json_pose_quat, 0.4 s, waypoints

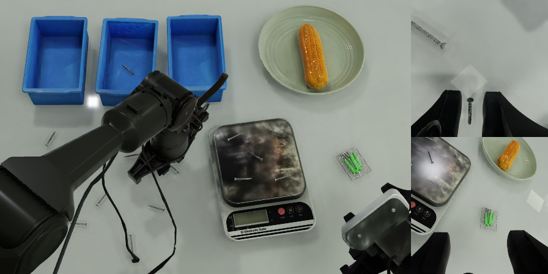R 208 -260 163, 75 12 -65, 49 -75 43, 45. L 342 13 13, 0 -1 -100, 70 -71 1, 16. Camera -1 -2 856, 42 -5 -91, -3 -100 4
{"right": {"position": [0.208, -0.260, 0.163], "rotation": [0.093, 0.844, 0.338, 0.407], "gripper": 0.045}, "left": {"position": [0.342, 0.013, 0.013], "rotation": [0.003, 0.925, 0.380, -0.001], "gripper": 0.016}}

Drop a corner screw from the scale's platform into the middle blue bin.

{"right": {"position": [0.250, -0.221, 0.153], "rotation": [0.084, 0.783, 0.578, 0.215]}, "left": {"position": [0.334, 0.015, -0.001], "rotation": [-0.013, 0.928, 0.372, -0.008], "gripper": 0.000}}
